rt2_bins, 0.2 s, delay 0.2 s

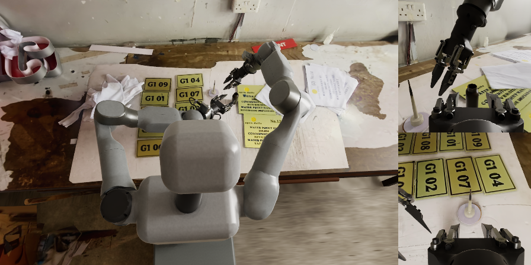R 663 -212 79, 7 56 -83, 99 -12 0, 43. L 566 -227 94, 65 -70 -29, -73 -68 -1, 54. Camera -139 -24 1092, 46 -3 -89, -5 -100 1

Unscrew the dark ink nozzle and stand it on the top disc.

1 128 128 128 128 128 128 131 128 128 128 128 128 128 102
